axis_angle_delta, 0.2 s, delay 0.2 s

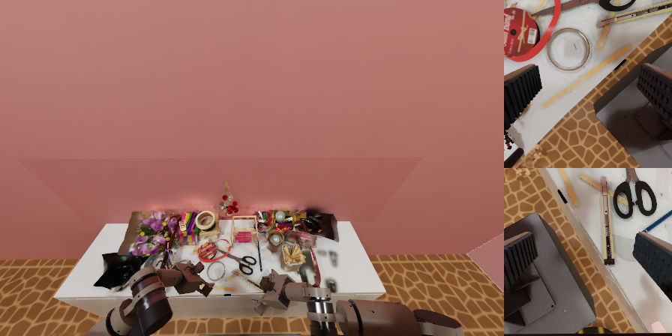R 332 -33 128, 25 43 -87, 86 -50 0, 76. L 371 174 144, 30 -27 -91, -67 -75 0, 76. Base. Head 0 39. Camera 124 -2 899, 77 -1 -63, 0 -100 0

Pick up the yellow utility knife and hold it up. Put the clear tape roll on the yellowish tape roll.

right rotation: -0.05 0.78 -0.63 0.1
left position: 0.0 0.0 0.0; rotation: 0.48 -0.77 -0.43 0.1
base: 2.0 -0.3 0.1
